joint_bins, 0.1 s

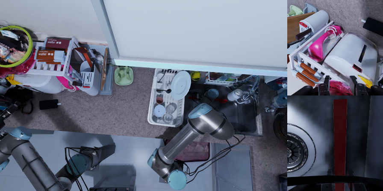R joints 57 -35 96 -161 -92 53, 632 -571 21, 12 -12 -99, 99 7 11, 31. L joints 143 -113 117 -131 -129 4, 284 628 633, 78 1 -62, -37 81 -46, 41. Camera 231 -67 1472, 23 3 -97, 14 -99 0

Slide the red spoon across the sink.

128 128 128 128 128 128 90 128 128 128 128 128 128 119
